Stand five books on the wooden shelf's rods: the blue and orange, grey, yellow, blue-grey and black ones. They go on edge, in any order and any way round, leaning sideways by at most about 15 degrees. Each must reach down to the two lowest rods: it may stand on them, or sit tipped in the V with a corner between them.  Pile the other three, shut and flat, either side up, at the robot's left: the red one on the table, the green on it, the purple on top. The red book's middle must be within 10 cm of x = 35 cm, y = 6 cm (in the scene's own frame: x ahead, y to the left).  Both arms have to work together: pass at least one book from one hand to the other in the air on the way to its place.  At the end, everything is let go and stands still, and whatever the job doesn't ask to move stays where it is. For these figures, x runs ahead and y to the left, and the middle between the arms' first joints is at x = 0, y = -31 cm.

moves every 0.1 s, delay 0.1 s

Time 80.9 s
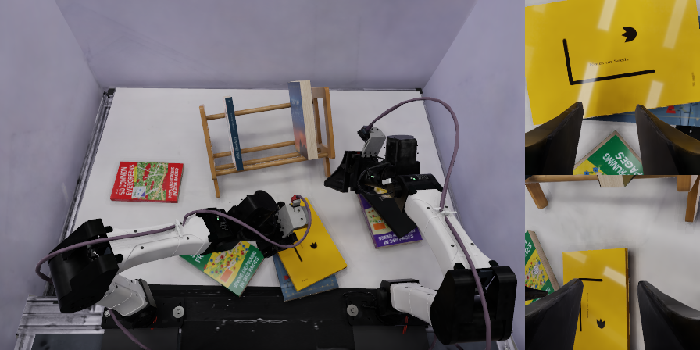C560 R546705362438560550578554532053 L513717329572566521526501404048

R499529462477480519506 L486512489498495501500
R498526463478481520506 L487516488498494501500
R497524464479482522500 L487519489498494501500
R494518469481483523500 L488525490498492501500
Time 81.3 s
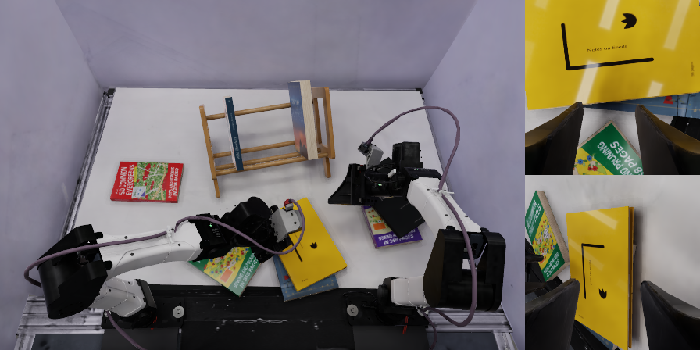C560 R548716353425561526566570526060 L509718327571566524530501405048

R492512474484485522500 L491527492498492501500
R491503482489489520500 L494523494499493500500
R491497489493492518500 L498521496499494499500
R492493494495494516500 L499521498499495499500
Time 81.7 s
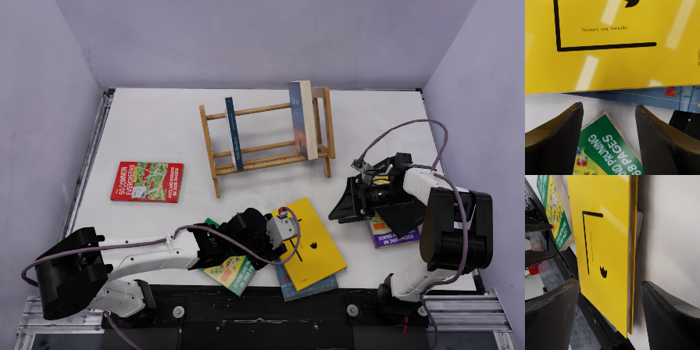C560 R547723346416553508554582521060 L507723326569567527536501407048

R493493497495496515500 L499522497499495500500
R493494498495497513500 L499524497498496501500
R493494498495498513500 L498525496498496502500
R493494498494499512500 L498524496498497502500
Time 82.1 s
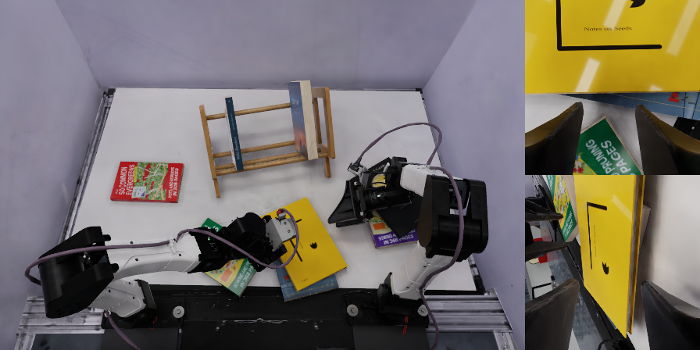C560 R546725344413549502548585521060 L507726326570565530539501408048

R493494500494499513500 L497523495498497502500
R494493500494500512500 L497522495498497502500
R495491501496500511500 L496519495498498502500
R495489501497501510500 L496517495498498502500
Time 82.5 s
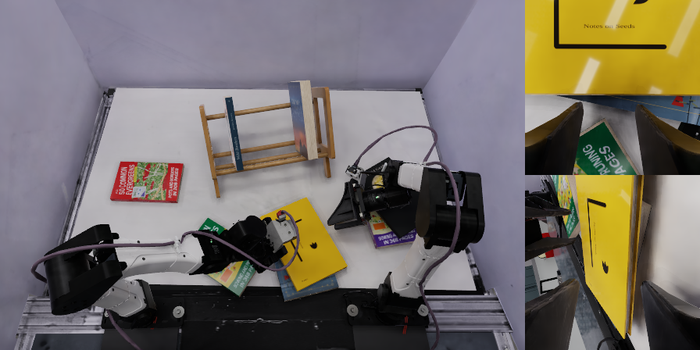C560 R545727343411545498544588519060 L508728326569565531541501409048

R495488502497502509500 L496515495498499502500
R496489502497502509500 L496515495497499503500
R496490502497502508500 L495516494497499503500
R496491502497502507500 L495516494497499503500
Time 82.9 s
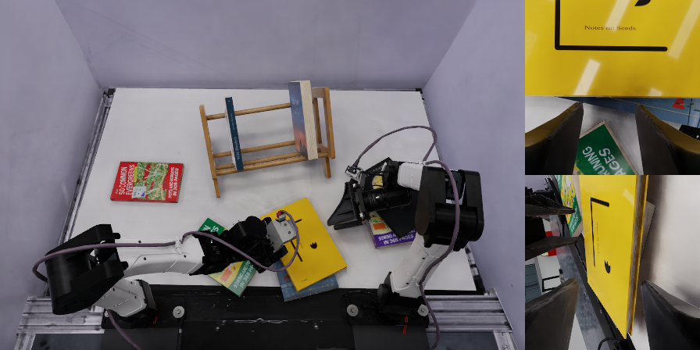C560 R545725344410543498542589519060 L508729326569565532541501409048

R497493501498501506500 L495514495498499503500
R498494501499501504500 L497509496
R499497501 L500502499
hold
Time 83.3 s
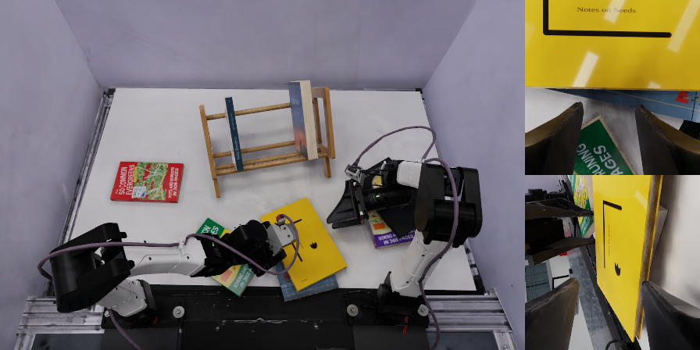C560 R544724344407538498537591517060 L507732325567567531542500409048

hold
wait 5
R501510500 L500502500500501500500
R500518499500501498500 L501503500500502500500
R497523498 L503505500
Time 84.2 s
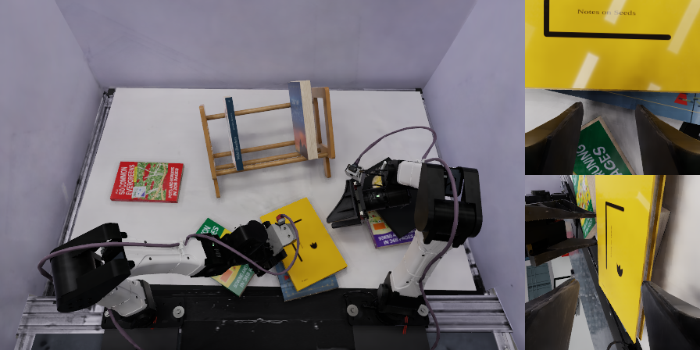C560 R544724344407537499537591517060 L507732325567567531542500409048

R494526495 L504507500
R492521496 L507505501
R491516497 L508503503
R490511497 L511502505
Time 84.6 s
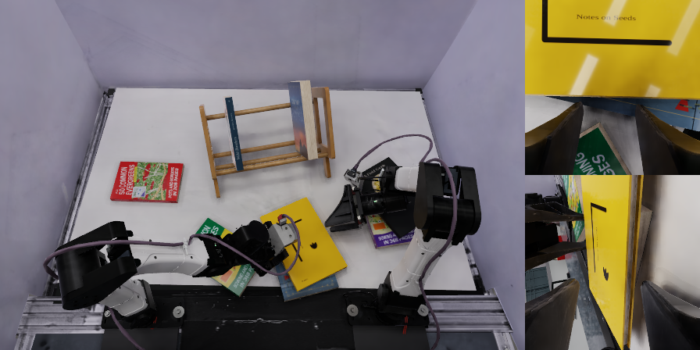C560 R543729343408538500538591516060 L509733326568566532542500409048

R491508496 L515502506
R493506497 L521501508500502502500
R494504498 L524500510
R495502498 L517499507
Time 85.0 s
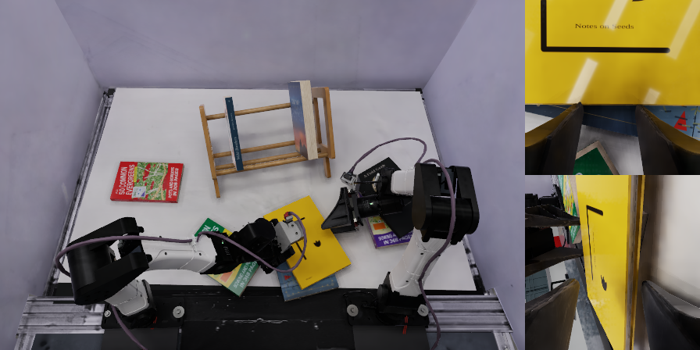C560 R541731343408539500538591515060 L514733328569565532542500409048

R496501498 L510498504
R495490498 L501499500
R495480497501500501500 L498500499499502503500
R493471496501500501489 L497498498499502503500
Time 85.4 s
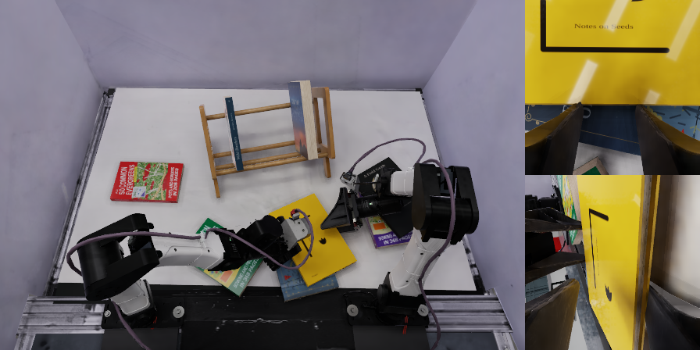C560 R541731343408539500539591516060 L516733329569565532542500409048

R492464495500499501489 L496497498499502503500
R489465493498499502478 L496497498499502503500
R487468492497499502486 L495497498499502503500
R487479492496499502485 L496496498500502502500
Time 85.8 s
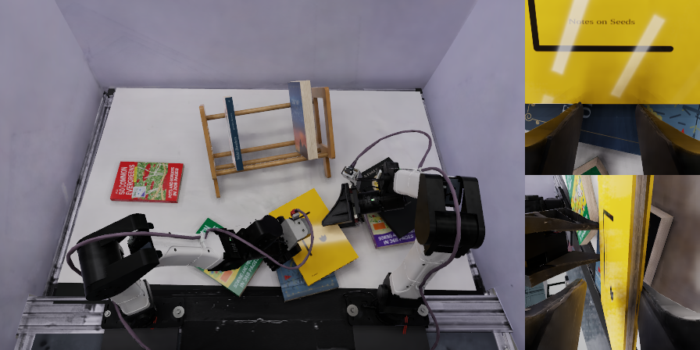C560 R540724343408540502539590518042 L516733329569565532542500409048

R487488492497499502494 L497496498
R487496493497500503492 L498495499
R486501492498500503500 L499495499
R488500494 L499495499
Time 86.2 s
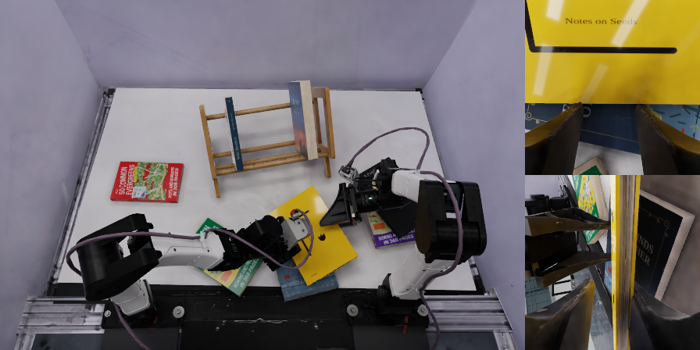C560 R538722341408540500539591515029 L516733328569565531542500409048

R491497496 L499495499
R494494499 L499495499
R495494498 L499495499
R495494498501499502472 L499495499
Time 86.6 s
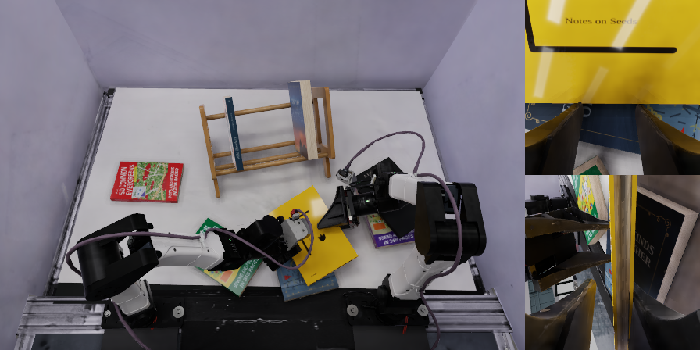C560 R537723340408540500539591514028 L516733328568566531542500409048

R495494498501499502472 L500495500
R495494498501499502482 L501495500
R497495499501500502489 L503495501
R498496499500500502489 L504495501
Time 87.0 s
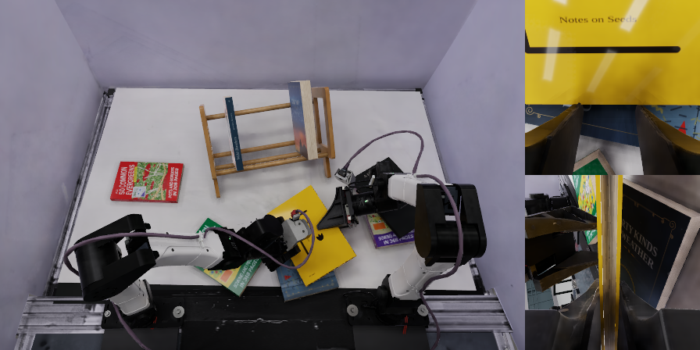C560 R536722340408540500539591516012 L515733328567568530540501408048

R499497500499500502489 L504495502501500497500
R504479502 L497477499
R509460504500500501490 L490459496500499498500
R508461505 L490461496
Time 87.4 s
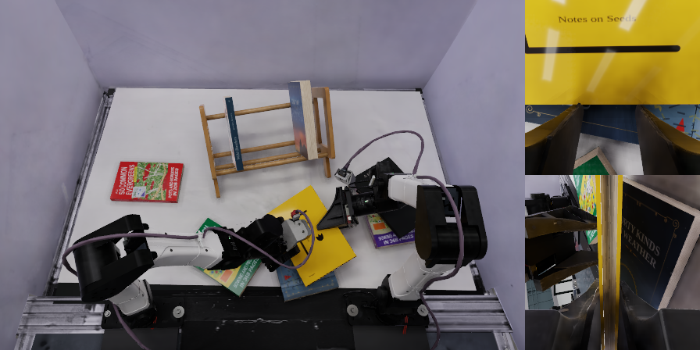C560 R536720340408539498539591515012 L514729327568567530540501408048

R506470504 L494475498
R504486498 L494501498498499504500
R503496496496500500490 L491519497496499507500
R503498499 L493517498497499506500
